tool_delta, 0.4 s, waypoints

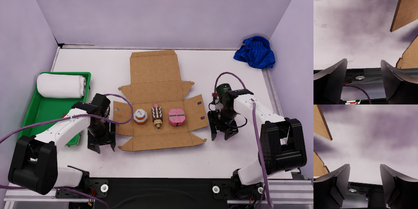R 261 894 385, -8 100 1, 99 8 8, 54. L -212 896 333, 10 99 0, 99 -10 10, 59. Camera 943, 0 85 52, 100 0 0

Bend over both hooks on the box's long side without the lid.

R496489509505498498499 L501501503501500499501
